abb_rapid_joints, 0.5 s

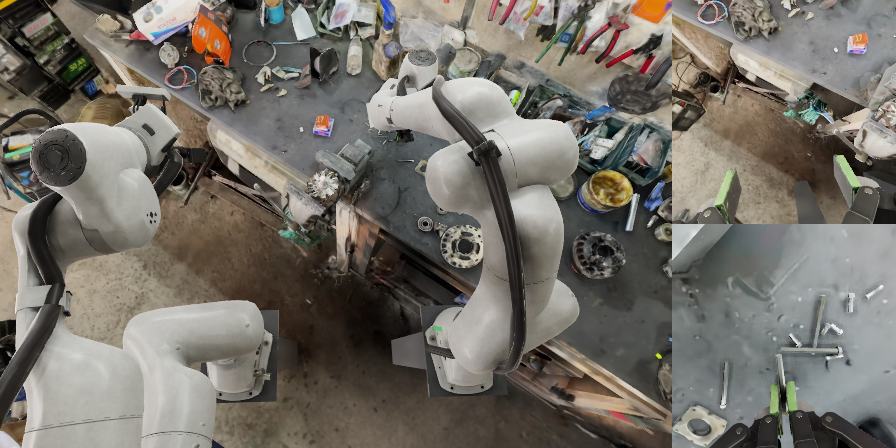R joints 25 32 -14 -112 12 142 -96, 604 -186 43, -1 0 -100, 98 19 -1, 8. L joints 5 -63 5 -160 0 127 11, 354 354 401, 50 -1 -87, -2 -100 0, 87. Camera -45 32 1088, 33 0 -94, -3 -100 -1
T_ROB_R: MoveAbsJ [24.7,31.7,-13.9,-111.8,11.9,141.8,-96.3], vmax, fine, tool0;
T_ROB_R: g_MoveTo 8.5;
T_ROB_L: MoveAbsJ [5.0,-62.8,5.1,-160.1,-0.2,127.0,10.9], vmax, fine, tool0;
T_ROB_L: g_MoveTo 87.4;

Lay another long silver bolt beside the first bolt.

T_ROB_R: MoveAbsJ [26.2,28.3,-16.2,-120.0,14.5,146.3,-86.7], vmax, fine, tool0;
T_ROB_R: g_MoveTo 0.0;
